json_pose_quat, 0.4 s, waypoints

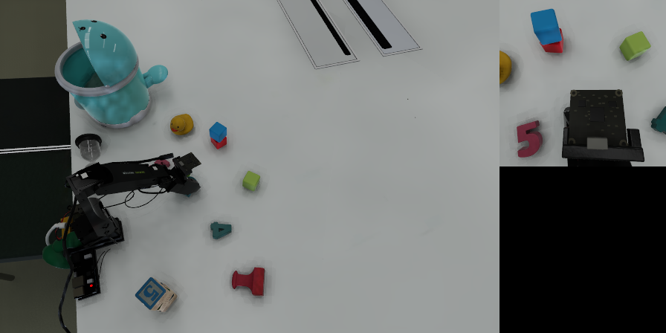R 149 52 15, 46 14 -88, 34 -94 3, 25. Camera 148 -200 523, 21 43 -88, 94 -34 6
{"arm": {"position": [0.149, 0.052, 0.015], "rotation": [0.029, -0.954, -0.170, -0.247], "gripper": 0.025}}

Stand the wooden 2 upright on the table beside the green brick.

{"arm": {"position": [0.148, 0.051, 0.012], "rotation": [0.029, -0.953, -0.170, -0.248], "gripper": 0.036}}
